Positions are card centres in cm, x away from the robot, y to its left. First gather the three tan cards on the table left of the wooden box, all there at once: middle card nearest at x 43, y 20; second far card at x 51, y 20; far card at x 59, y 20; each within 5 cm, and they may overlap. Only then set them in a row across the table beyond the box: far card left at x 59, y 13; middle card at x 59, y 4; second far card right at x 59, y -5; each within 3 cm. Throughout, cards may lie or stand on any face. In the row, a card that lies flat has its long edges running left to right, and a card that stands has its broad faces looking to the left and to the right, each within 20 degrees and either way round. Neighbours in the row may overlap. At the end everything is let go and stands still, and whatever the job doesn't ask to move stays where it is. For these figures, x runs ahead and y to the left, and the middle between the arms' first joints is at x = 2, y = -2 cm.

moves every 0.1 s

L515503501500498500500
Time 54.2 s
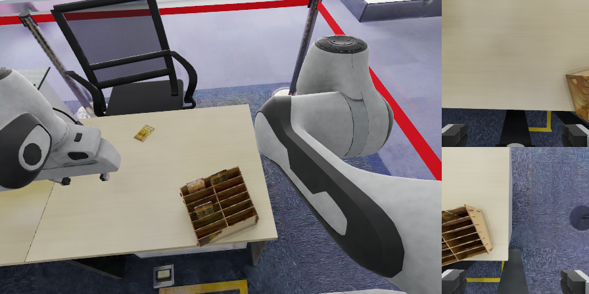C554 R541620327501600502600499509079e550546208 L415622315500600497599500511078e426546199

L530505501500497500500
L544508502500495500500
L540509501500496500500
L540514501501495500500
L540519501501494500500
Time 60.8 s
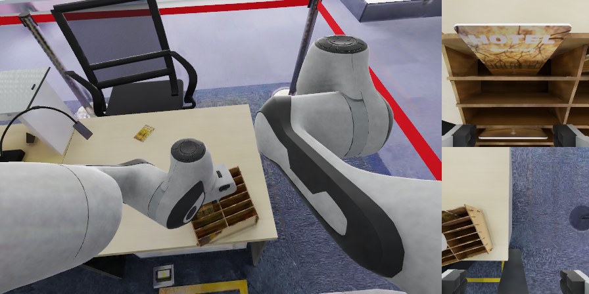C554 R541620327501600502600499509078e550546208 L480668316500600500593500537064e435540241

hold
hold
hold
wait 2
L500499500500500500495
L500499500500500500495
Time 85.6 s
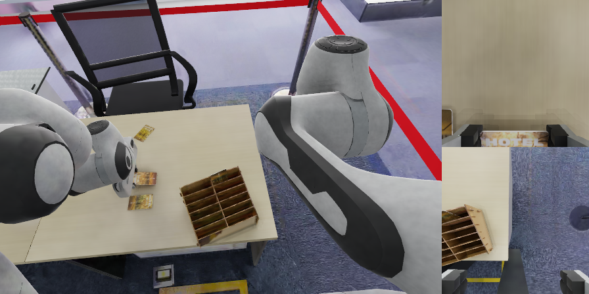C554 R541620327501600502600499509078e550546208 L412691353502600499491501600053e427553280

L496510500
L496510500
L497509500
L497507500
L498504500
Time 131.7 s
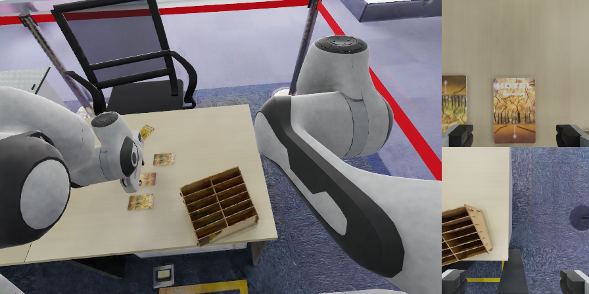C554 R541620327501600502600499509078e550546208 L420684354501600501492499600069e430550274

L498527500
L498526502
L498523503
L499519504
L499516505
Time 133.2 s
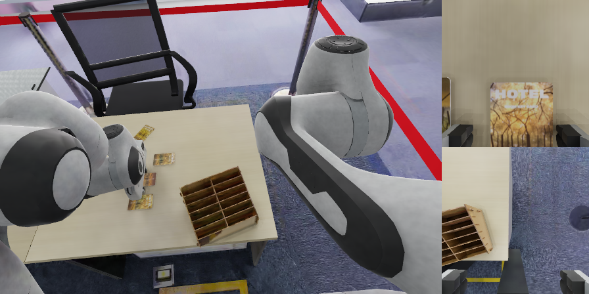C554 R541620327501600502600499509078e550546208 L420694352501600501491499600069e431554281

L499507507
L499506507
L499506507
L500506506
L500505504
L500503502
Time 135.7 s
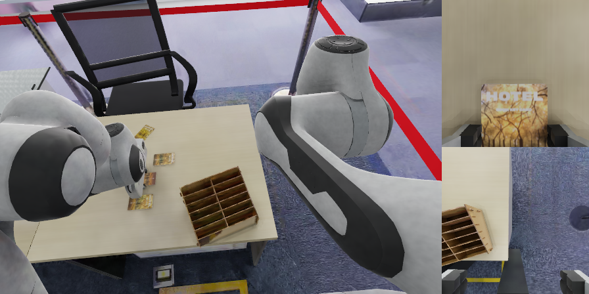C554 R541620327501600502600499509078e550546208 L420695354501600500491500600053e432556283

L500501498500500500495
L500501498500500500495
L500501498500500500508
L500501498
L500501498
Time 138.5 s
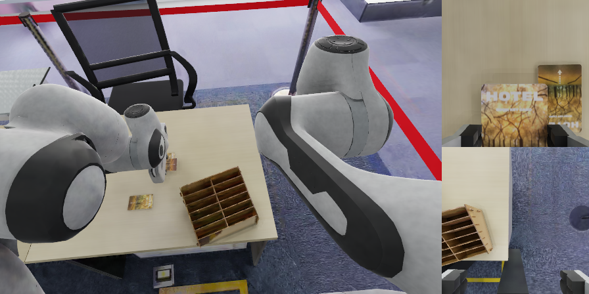C554 R541620327501600502600499509078e550546208 L441685363502600502493498600053e438554278

L538492516498498502500
L531493513498498502500
L533494515498498502500
L534495516498498503500
L538495519498498503500
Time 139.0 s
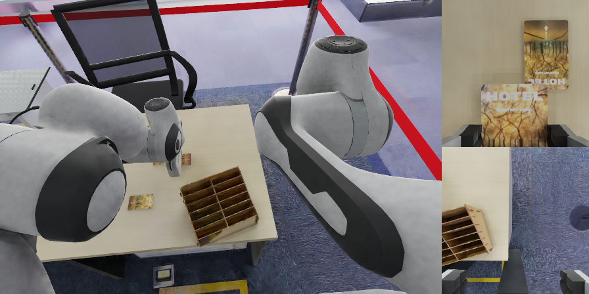C554 R541620327501600502600499509078e550546208 L455685369503600501493499600053e443557281

L531494515499498503500
L532496516499498503500
L533498517499498503500
L537498520499498503500
L530497516499498503500
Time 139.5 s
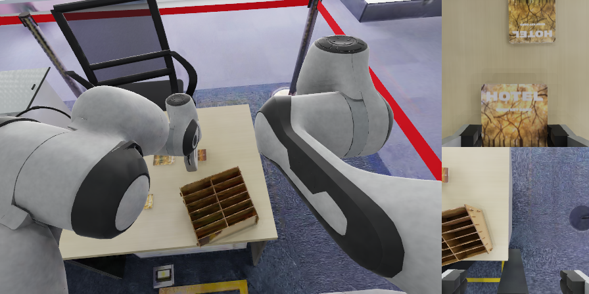C554 R541620327501600502600499509078e550546208 L469686374503600501493499600053e449562284

L528501515499498503500
L523503514499498503500
L520504513499498503500
L518503512499498503500
L516500511499498503500
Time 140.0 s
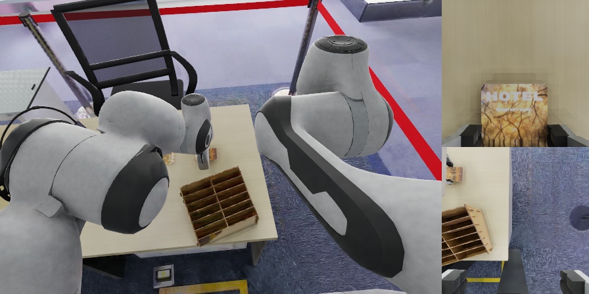C554 R541620327501600502600499509078e550546208 L478691378503600501494500600053e453568288

L514498509499497503500
L511495508499497502500
L507492506500498502500
L503493504500498502500
L501494503500498502500
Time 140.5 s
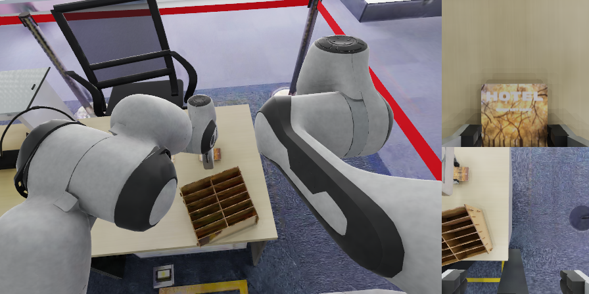C554 R541620327501600502600499509078e550546208 L481694380503600500494500600053e455571290

L501494502500498502500
L501494502500497502500
L501493503500497502500
L501493503500497502500
L501494503
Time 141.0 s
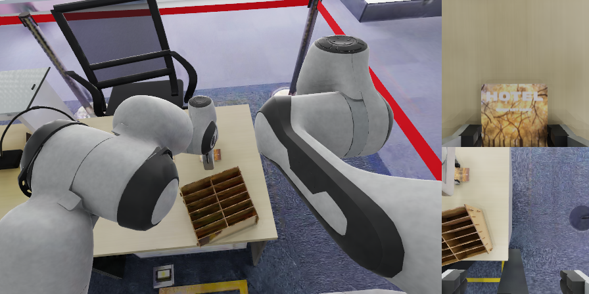C554 R541620327501600502600499509078e550546208 L481695380502600500493500600053e455572291

L501494502
L501494502
L500493502
L500493502
L500493501
L500493501
L500494501
L499494501
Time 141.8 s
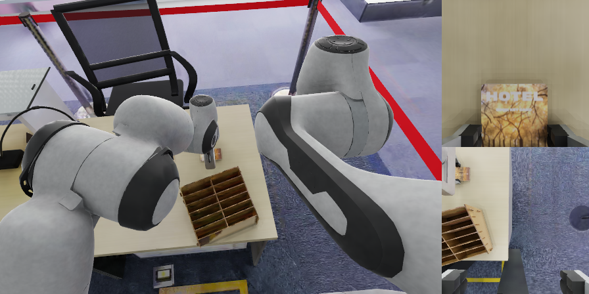C554 R541620327501600502600499509078e550546208 L482695381501600500491500600053e455572291

L498495500
L498496500
L498497499
L499498498
L499498498
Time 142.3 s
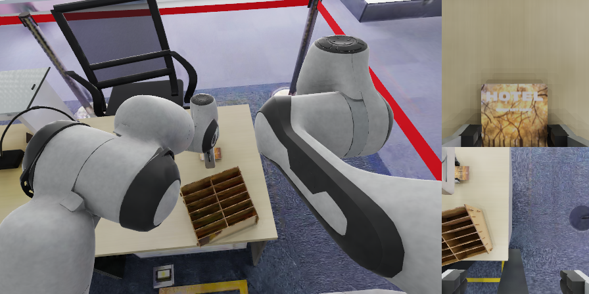C554 R541620327501600502600499509078e550546208 L482694381500600500491500600053e456572290

L500498498
L500498498
L500498498
L500498498
L499498498
L499499498
L499500498
L499500498
hold
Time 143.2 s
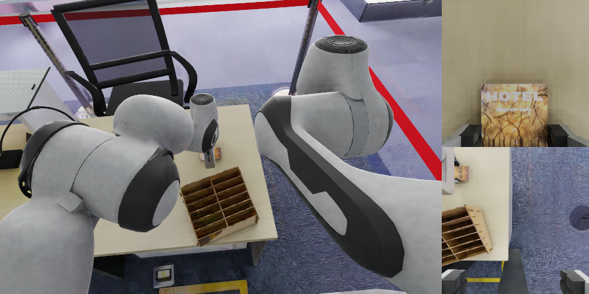C554 R541620327501600502600499509078e550546208 L482693381500600500491500600053e456572290

hold
hold
hold
hold
L500500501500501500514
L500500501500501500514
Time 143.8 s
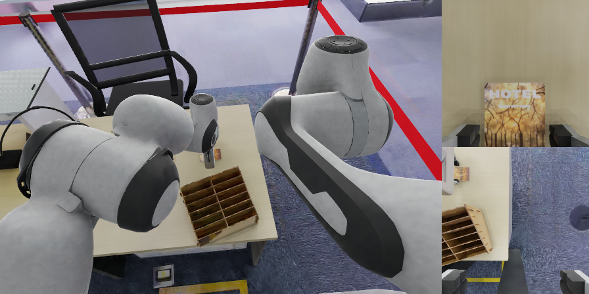C554 R541620327501600502600499509078e550546208 L481693380500600500491500600063e455571290

L500500501500501500509
hold
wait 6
L484489492
L468477483
L456475476
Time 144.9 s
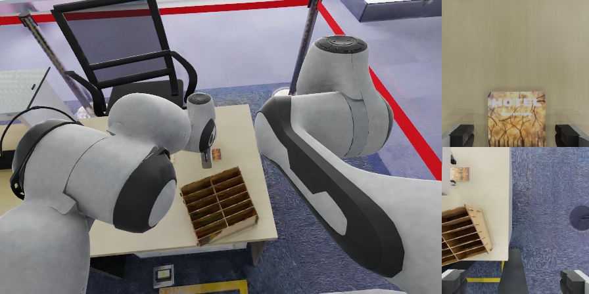C554 R541620327501600502600499509078e550546208 L479692380500600499492500600067e455570289

L451476471
L452480468
L466487474
L468492473
L468494472
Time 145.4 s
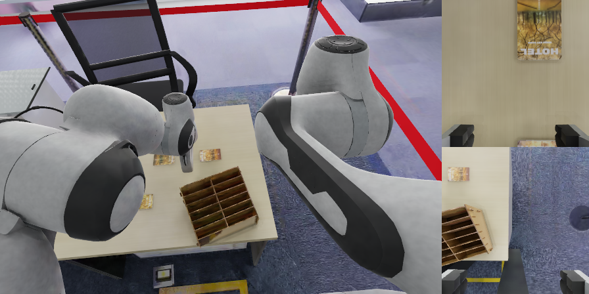C554 R541620327501600502600499509078e550546208 L463685371500600498492502600067e447560282

L463494470
L470495476
L468494475
L467494473
L463494469
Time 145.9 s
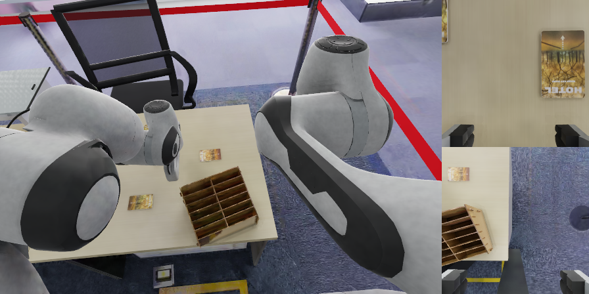C554 R541620327501600502600499509078e550546208 L452684363500600498492502600067e442555278

L471495475
L470495473
L470495471
L466495467
L473496474
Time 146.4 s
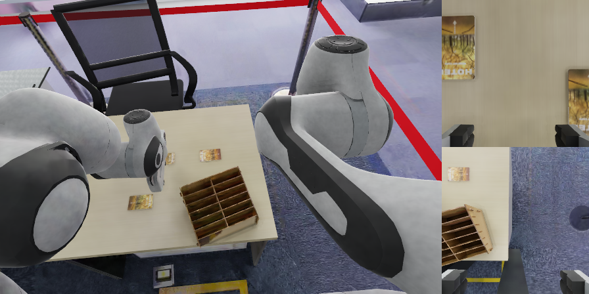C554 R541620327501600502600499509078e550546208 L439683352500600498492502600067e436550272

L472496472
L472496470
L470497467
L474497472
L477497474
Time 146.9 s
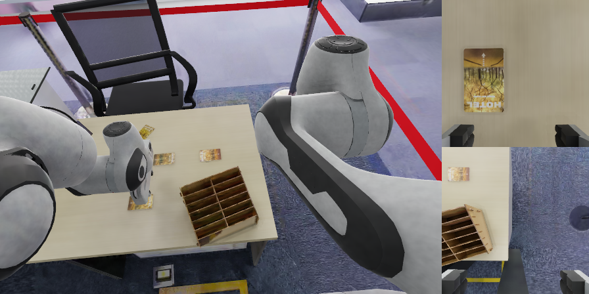C554 R541620327501600502600499509078e550546208 L430683343500600498492502600067e431546267

L481498477
L484499480
L485500483
L487500486
L488499489
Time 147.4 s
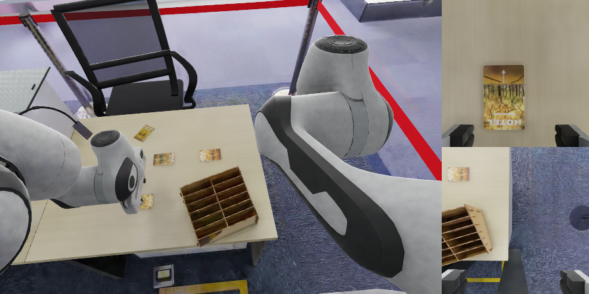C554 R541620327501600502600499509078e550546208 L425683335500600498492502600067e428544263

L489499490
L490499491
L490499492
L490499492
L491499494
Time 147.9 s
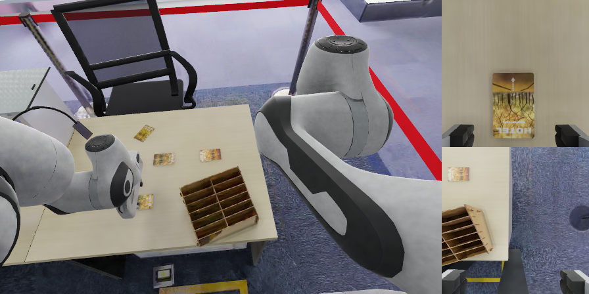C554 R541620327501600502600499509078e550546208 L423683332500600498492502600067e427544261

L493499497
L494499499
L495499500
L495499500
L495499500
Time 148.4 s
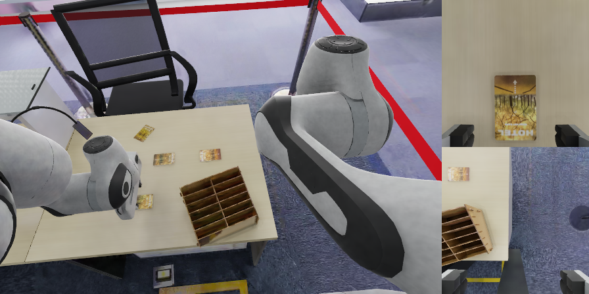C554 R541620327501600502600499509078e550546208 L422683332500600499492501600067e426543261

L496499500
L497499500
hold
hold
hold
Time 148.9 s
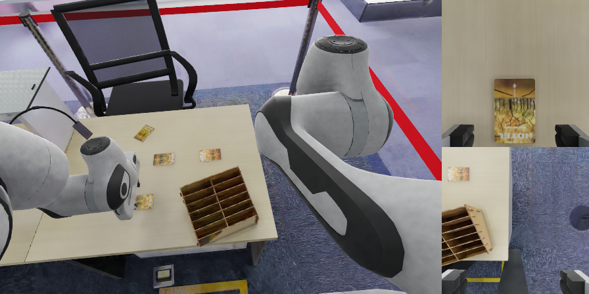C554 R541620327501600502600499509078e550546208 L421683332500600500492500600067e426543260

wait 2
L500511500
L499519500
L499525500
L499528500
L501527501
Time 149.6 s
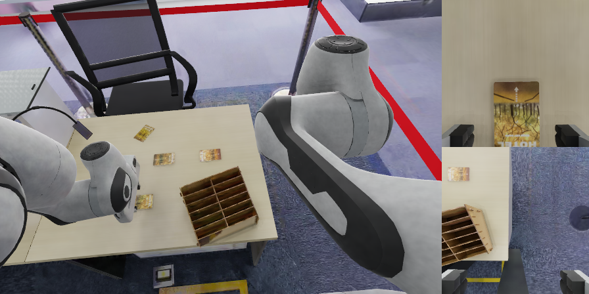C554 R541620327501600502600499509078e550546208 L420686331501600501492499600067e427544263

L501525503
L502521504
L502518506
L502517507
L502515507
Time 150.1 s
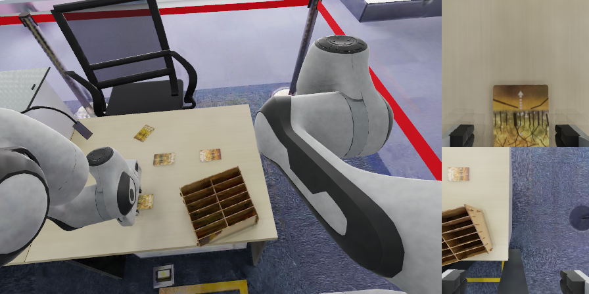C554 R541620327501600502600499509078e550546208 L420691330500600500493500600067e429547268

L502515507
L502514506
L503513506
L503512506
L503511506
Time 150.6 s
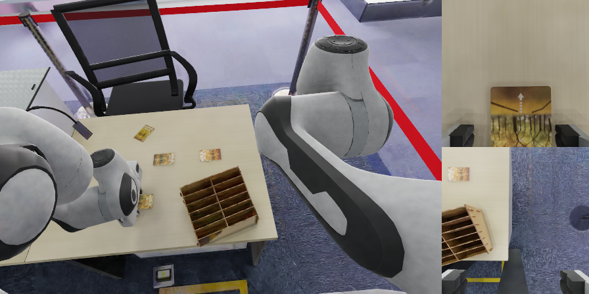C554 R541620327501600502600499509078e550546208 L420693330500600500493500600067e429548270

L503510506
L503509506
L503509506
L503508506
L502508506
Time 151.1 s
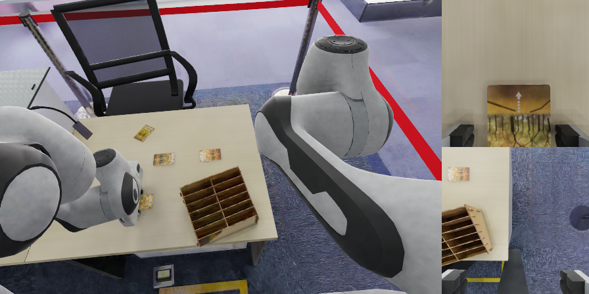C554 R541620327501600502600499509078e550546208 L421694331500600500492500600067e430548271

L501506504
L500504503
L500502501500500500505
L500502501500500500505
L500502501500500500505
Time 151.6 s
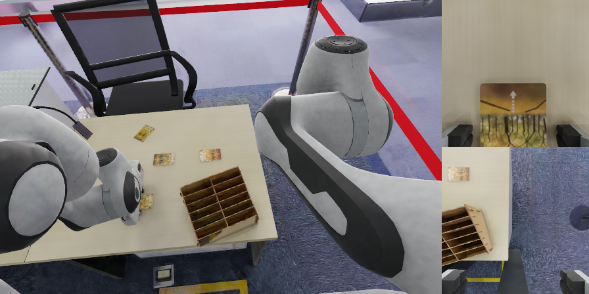C554 R541620327501600502600499509078e550546208 L421695332501600500492500600070e430549273

L500502499
L500502499
L500502499
L500502499
L500502499
L500502499
L500502499
L500502499500500500495
L500502499500500500495
L500502499500500500495
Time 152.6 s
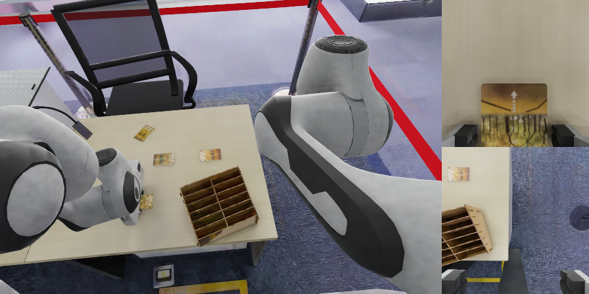C554 R541620327501600502600499509078e550546208 L421695332501600500492500600062e430549273

L500500499500500500495e501502503
L500499498500500500495
L500499499500500501495
L500497498500500501495e501501503
L500496498500500501495
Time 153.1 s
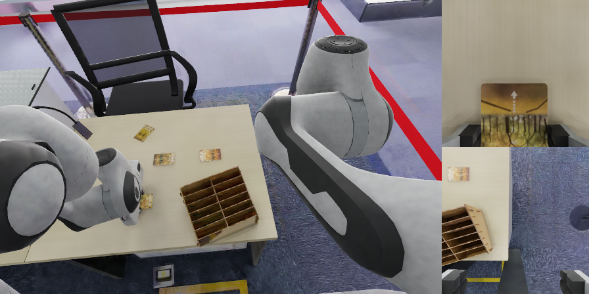C554 R541620327501600502600499509078e550546208 L421695332501600500491500600053e430549273

L500496498500500501495e501501502
L500496498500500501495e501501502
L500496498500500501495e501501502
L500496498500500501495e501501502
L500496498500500501508e501501502
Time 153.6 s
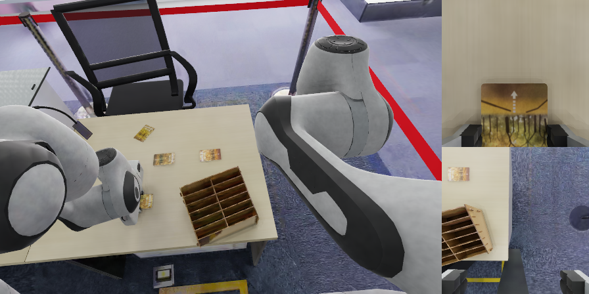C554 R541620327501600502600499509078e550546208 L421695332501600500492500600053e430549273

L500497498e500501502
L501497498e500501503
L501497497e499502503
L501497497e499502503
L501498497e498502503
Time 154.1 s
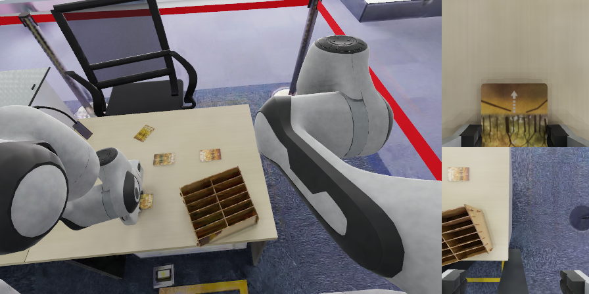C554 R541620327501600502600499509078e550546208 L420695332500600500492500600053e431549273

L501497497e498502503
L501497498e498502503
L501497499e498502503
L501498499e498502504
Le499503505
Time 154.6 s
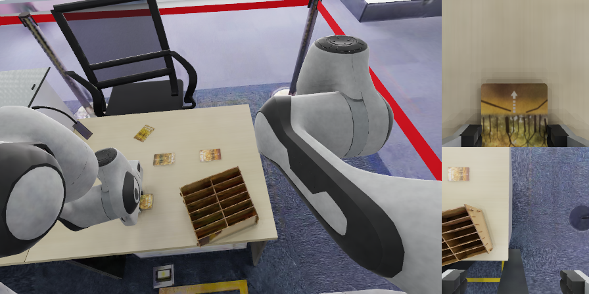C554 R541620327501600502600499509078e550546208 L421694331500600500491500600053e430549272

Le499503506
Le499504507
Le499504508
Le499504508
L500491500
L500482500
L508476511
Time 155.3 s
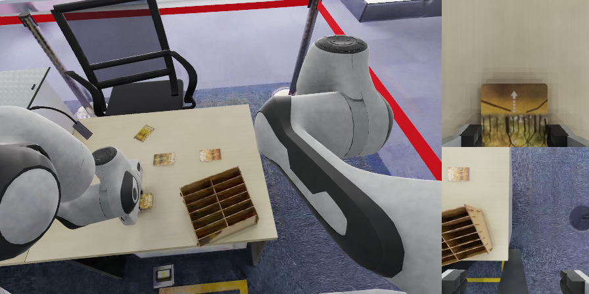C554 R541620327501600502600499509078e550546208 L421693331500600500492500600053e430548271

L516472521
L523473527
L527480534
L528487538
L527493539
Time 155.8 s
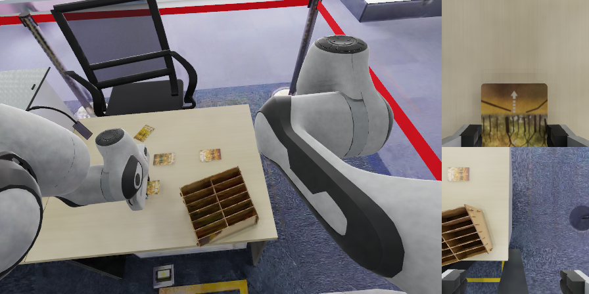C554 R541620327501600502600499509078e550546208 L429683340502600501492499600053e430545265

L527498541
L528504543
L529508544
L530511545
L531513546
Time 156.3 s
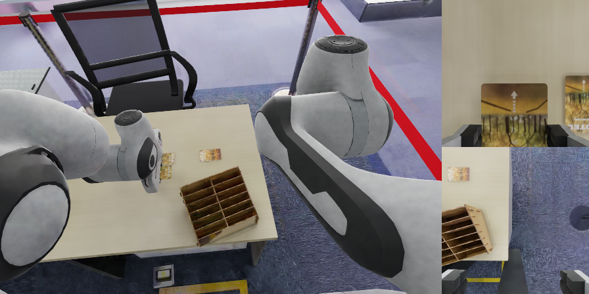C554 R541620327501600502600499509078e550546208 L439680353501600501492499600053e435548270

L531514546
L532516547
L533518547
L533519546
L530523542
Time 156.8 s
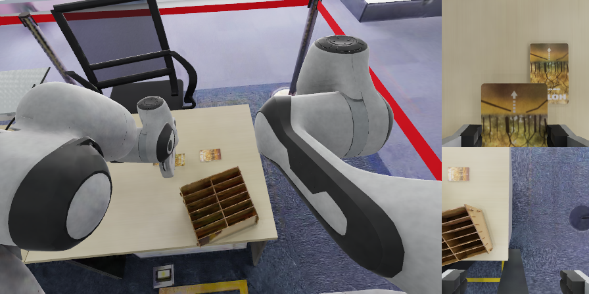C554 R541620327501600502600499509078e550546208 L450681367500600501492499600053e441554278

L526526536
L521527531
L518526526
L516522522
L514519519
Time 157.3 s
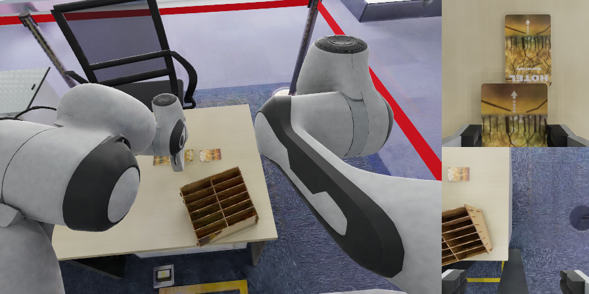C554 R541620327501600502600499509078e550546208 L455687375499600501492499600053e445561285

L512516516
L510516513
L508517510
L507516508
L506515507
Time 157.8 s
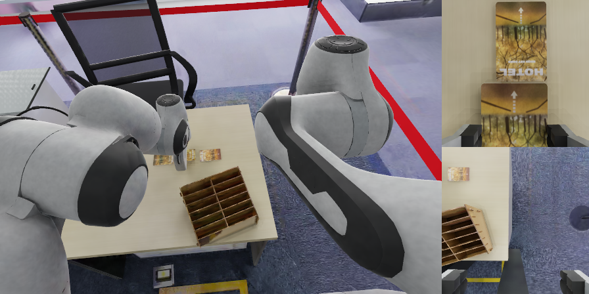C554 R541620327501600502600499509078e550546208 L457690377499600500492500600053e446564287

L506515507
L506514507
L506513507
L506512507
L506511507
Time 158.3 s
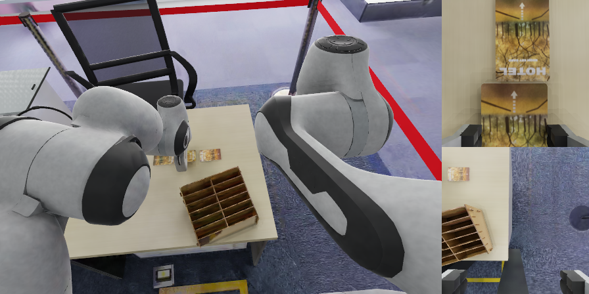C554 R541620327501600502600499509078e550546208 L457691377499600500492500600053e447564288

L505510507
L504509507
L502507505
L501504504
L500501502
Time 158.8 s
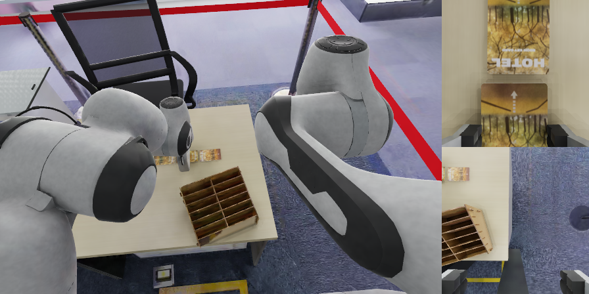C554 R541620327501600502600499509078e550546208 L459694378500600500490500600053e448567290

hold
L499498500
L499498499
L499498498
L500498498
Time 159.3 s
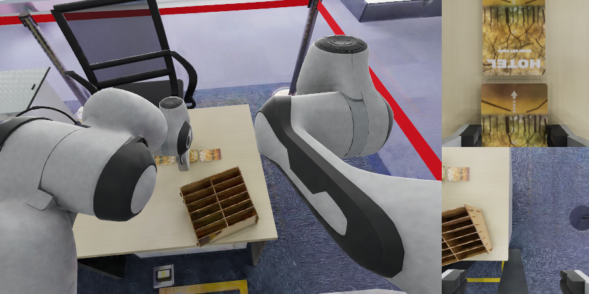C554 R541620327501600502600499509078e550546208 L458694379500600500491500600053e448567290

L500498498
L500498498
L500498498
L500498498
L500498498500500499514
L500498498500500499514
L499498498500500500509
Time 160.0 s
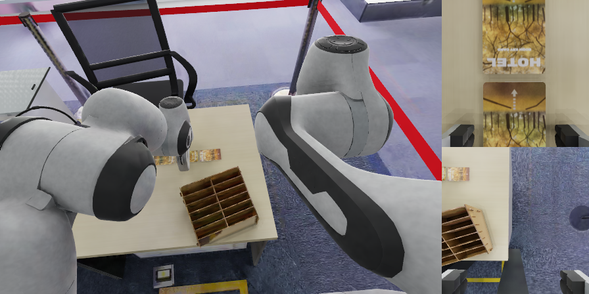C554 R541620327501600502600499509078e550546208 L459694379501600500492500600067e447567290

L499498498
L499499498
L499500498
hold
hold
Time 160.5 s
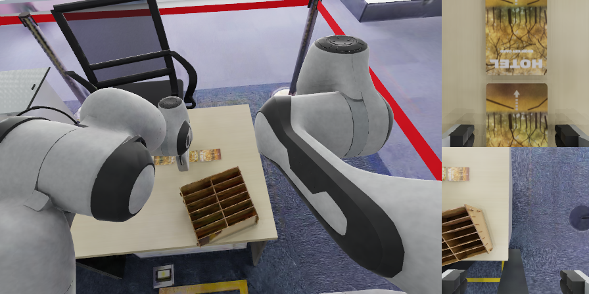C554 R541620327501600502600499509078e550546208 L458694378501600500491500600067e447566290

hold
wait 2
L502478501
L504456501
L509437502
L513426500
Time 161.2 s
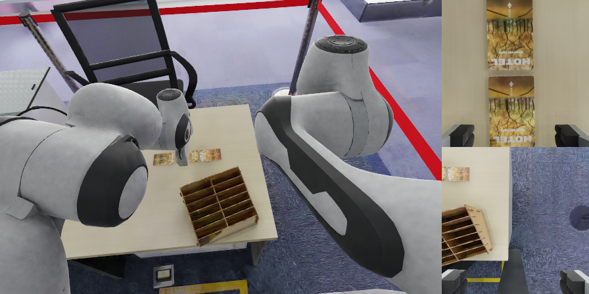C554 R541620327501600502600499509078e550546208 L460683380502600502493499600067e446562286

L517423500
L521426501498498501500
L515451501498497502500
L508474501498497502500
L501494500498497503500
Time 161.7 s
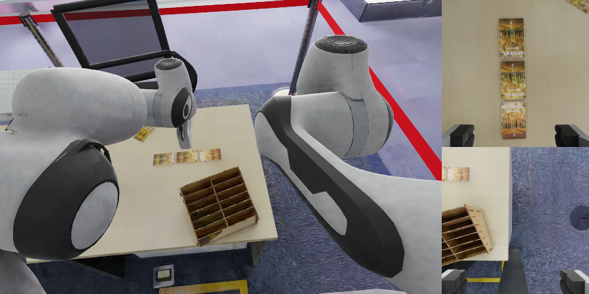C554 R541620327501600502600499509078e550546208 L466661380504600502494498600067e443554276

L498504501497497503500
L498505501497497503500
L498505502498497503500
L499504503499498503500
L501503504
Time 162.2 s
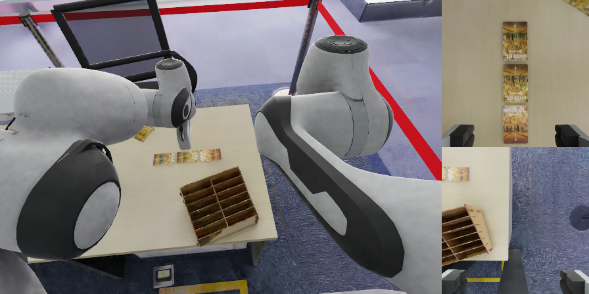C554 R541620327501600502600499509078e550546208 L465662379501600500492500600067e443554276

L502501504
L501500503
L500499502
hold
hold
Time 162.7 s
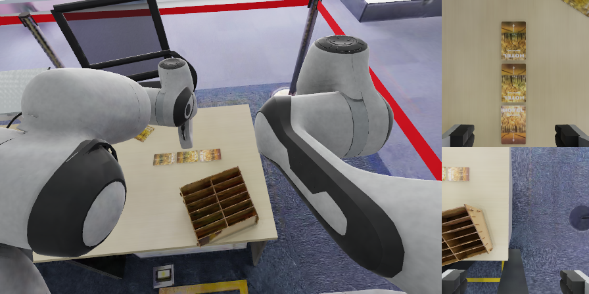C554 R541620327501600502600499509078e550546208 L466662380500600500491500600067e444555277

hold
hold
hold
hold
hold
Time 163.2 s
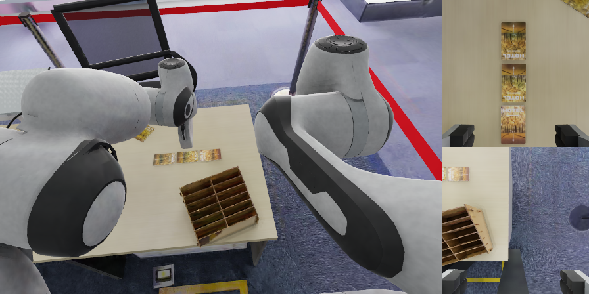C554 R541620327501600502600499509078e550546208 L466662380500600500491500600067e444555277

hold
hold
hold
hold
hold
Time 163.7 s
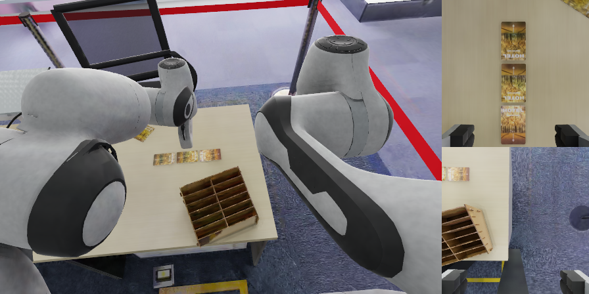C554 R541620327501600502600499509078e550546208 L466662380500600500491500600067e444555277

done
